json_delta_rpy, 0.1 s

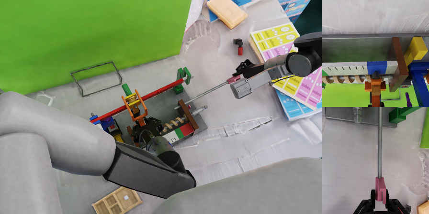R 418 -300 83, 37 30 -88, 90 14 42, 16. L 362 38 124, 72 11 -68, -15 99 0, 16. Camera 117 64 928, 32 -11 -94, -32 -95 0

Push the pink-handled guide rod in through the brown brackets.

{"right": {"position": {"x": -0.5, "y": 2.2, "z": 0.0}, "grip": 0.00}, "left": {"grip": 0.00}}
